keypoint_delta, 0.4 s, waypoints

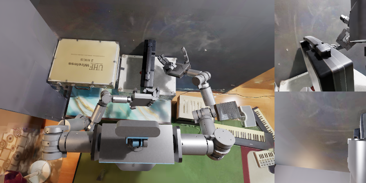R 285 971 654, -36 -70 61, 92 -37 12, 162, tips -101 3 163, -212 -170 119, -192 -196 119, -51 -80 43, -35 -101 42. L 52 1030 388, -2 27 96, 92 -38 13, 120, tips -106 25 157, -170 155 139, -147 176 141, -47 84 41, -28 104 41. Camera 1482, 1 94 34, 100 -1 0

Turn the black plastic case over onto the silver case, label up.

R499504507502499496492498496t500500500m500500500r500500500l500500500 L507501500492508502502505496t500499500r500500499l500500499
